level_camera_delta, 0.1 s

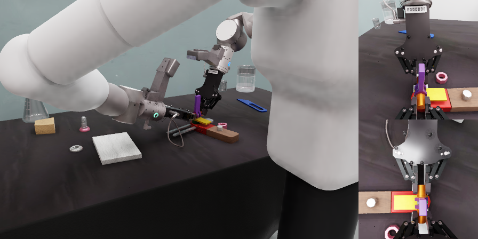R 72 313 952, -34 87 -35, -71 1 71, 15. L 38 316 918, 66 35 67, 71 0 -70, 15. Camera 366, 0 34 94, 100 0 0

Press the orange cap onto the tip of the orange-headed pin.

R498498496499499501485 L504495501501501499485
